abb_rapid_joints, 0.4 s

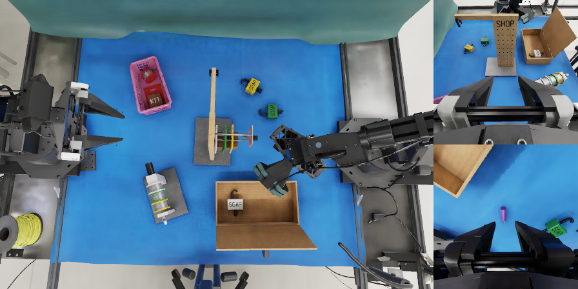R joints 10 -5 45 -7 56 -32, -14 -229 62, 14 -11 -98, 70 71 2, 33. L joints 2 -57 62 -6 16 6, 0 196 248, 0 -90 -44, -100 0 0, 42. Camera -132 -15 771, 19 0 -98, 2 -100 1
T_ROB_R: MoveAbsJ [9.8,-5.4,44.7,-7.0,56.4,-31.6], vmax, fine, tool0;
T_ROB_R: g_MoveTo 32.8;
T_ROB_L: MoveAbsJ [2.1,-56.6,62.3,-6.0,15.6,5.7], vmax, fine, tool0;
T_ROB_L: g_MoveTo 42.5;

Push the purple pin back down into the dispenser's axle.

T_ROB_R: MoveAbsJ [9.7,-4.1,46.7,-7.3,55.0,-31.4], vmax, fine, tool0;
T_ROB_R: g_MoveTo 31.7;
T_ROB_L: MoveAbsJ [2.0,-56.6,62.3,-6.0,15.6,5.6], vmax, fine, tool0;
T_ROB_L: g_MoveTo 42.1;
